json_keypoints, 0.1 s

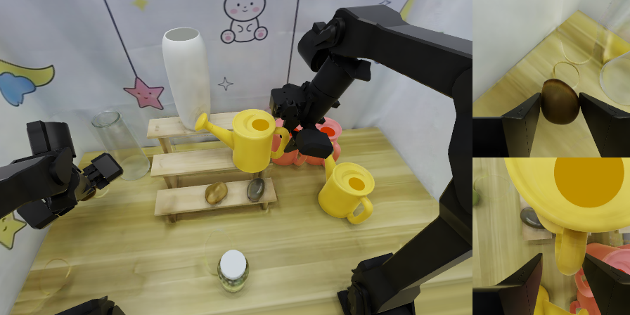R 310 -137 181, 4 34 -94, 100 -5 2, 41. L 299 354 81, 43 38 -82, 67 -75 1, 39. Camera -12 13 532, 63 -7 -77, -12 -99 -1
{"right": {"points": [305.9, -177.0, 293.8, 279.9, -135.2, 180.2, 341.0, -138.1, 181.6]}, "left": {"points": [246.7, 308.7, 178.6, 318.6, 332.3, 80.8, 279.3, 376.3, 80.4]}}

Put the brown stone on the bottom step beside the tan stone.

{"right": {"points": [290.9, -207.9, 308.0, 264.6, -166.2, 194.3, 326.8, -169.0, 195.9]}, "left": {"points": [214.4, 255.6, 186.4, 278.3, 284.6, 88.5, 267.3, 301.3, 88.3]}}
